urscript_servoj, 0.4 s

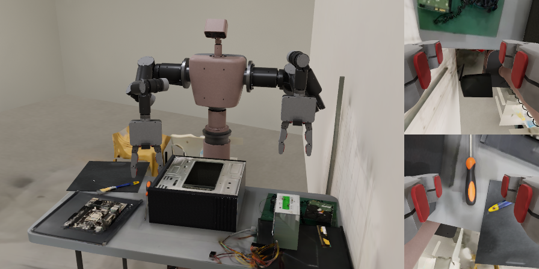R joints -28 102 -142 55 39 -101 -147, 495 -227 95, 7 1 -100, 28 -96 1, 106. L joints -149 -72 115 -115 -72 148 -71, 346 434 215, 2 0 -100, 3 -100 0, 106. Camera 2072 432 912, -91 -23 -34, -24 97 0
servoj([-0.4871, 1.7817, -2.4827, 0.9551, 0.6772, -1.7592, -2.5700]) # right
rq_move(0) # right
servoj([-2.6007, -1.2501, 2.0052, -2.0064, -1.2524, 2.5783, -1.2445]) # left
rq_move(0) # left

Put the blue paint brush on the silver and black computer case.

servoj([-0.6024, 1.8338, -2.5004, 1.0358, 0.4520, -1.8209, -2.3490]) # right
rq_move(1) # right
rq_move(1) # left
